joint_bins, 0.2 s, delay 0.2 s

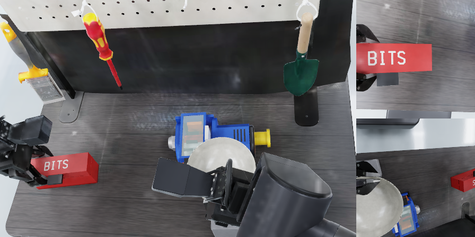R joints -34 -45 65 -117 -9 55 31, 403 -93 152, 26 40 -88, 97 -16 21, 4. L joints -47 44 -76 -68 7 20 -53, 478 290 73, 4 -26 -96, -99 -16 0, 44. Camera 154 -200 856, 49 23 -84, 12 -97 -19

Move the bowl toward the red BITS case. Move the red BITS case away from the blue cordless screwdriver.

123 140 137 133 135 126 133 0 130 122 129 148 127 113 129 0
